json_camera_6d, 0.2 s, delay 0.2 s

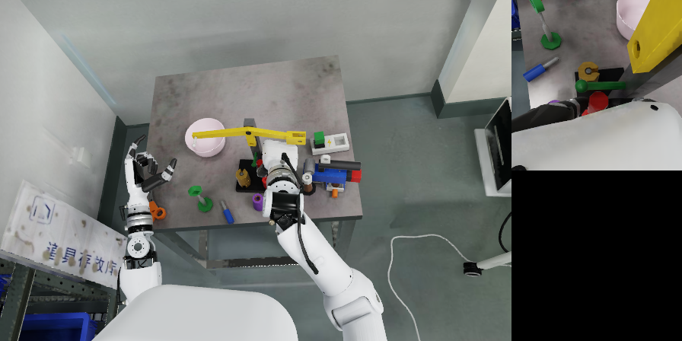R 10 -12 906, -53 18 83, 23 -91 35, 16, tips -38 130 188, -45 166 207, -50 121 152, -70 125 143, -91 130 136. L -249 -55 932, 58 -81 -8, -76 -58 28, 100, tips 19 64 198, 18 194 209, 33 118 159, 55 122 155, 77 127 151. Camera 908, -15 -45 -88
{"right": {"position": [0.010, -0.012, 0.906], "rotation": [-0.814, -0.378, -0.441, 0.231, -0.908, 0.350], "gripper": 0.016, "thumb": [-0.038, 0.130, 0.188], "index": [-0.045, 0.166, 0.207], "middle": [-0.050, 0.121, 0.152], "ring": [-0.070, 0.125, 0.143], "little": [-0.091, 0.130, 0.136]}, "left": {"position": [-0.249, -0.055, 0.932], "rotation": [0.273, 0.101, 0.957, -0.765, -0.580, 0.280], "gripper": 0.100, "thumb": [0.019, 0.064, 0.198], "index": [0.018, 0.194, 0.209], "middle": [0.033, 0.118, 0.159], "ring": [0.055, 0.122, 0.155], "little": [0.077, 0.127, 0.151]}}

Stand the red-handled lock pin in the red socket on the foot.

{"right": {"position": [0.014, -0.002, 0.905], "rotation": [-0.777, -0.356, -0.519, 0.228, -0.928, 0.294], "gripper": 0.010, "thumb": [-0.038, 0.130, 0.188], "index": [-0.045, 0.166, 0.207], "middle": [-0.050, 0.121, 0.152], "ring": [-0.070, 0.125, 0.143], "little": [-0.091, 0.130, 0.136]}, "left": {"position": [-0.249, -0.055, 0.932], "rotation": [0.273, 0.101, 0.957, -0.765, -0.580, 0.280], "gripper": 0.100, "thumb": [0.019, 0.064, 0.198], "index": [0.018, 0.194, 0.209], "middle": [0.033, 0.118, 0.159], "ring": [0.055, 0.122, 0.155], "little": [0.077, 0.127, 0.151]}}
